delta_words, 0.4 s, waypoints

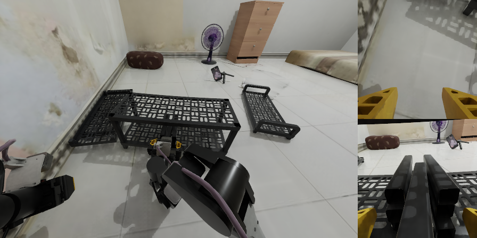R -47 447 347, 10 2 100, 99 3 -10, 93. L -336 370 117, -23 82 52, 92 0 40, 47. Camera 547, 2 65 76, 100 -3 0

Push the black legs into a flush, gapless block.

R right 1 down 9 near 9 tipnear 1 tipright 2 open 1 L right 0 tipaway 0 close 1
